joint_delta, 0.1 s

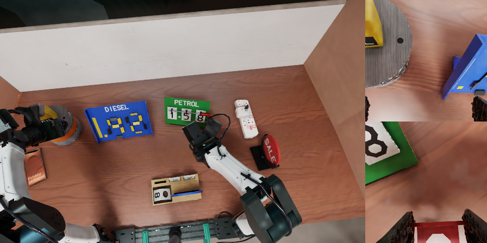R joints 26 92 53 -27 27 52, 350 -171 89, 54 -26 -80, -52 -85 -7, 43. L joints 29 99 88 -46 24 15, 412 418 208, 62 -9 -78, 8 -98 19, 85. Camera 49 -50 878, 45 -3 -89, -10 -99 -2

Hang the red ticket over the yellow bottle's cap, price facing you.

R504439470534444416489 L472487497441573518501
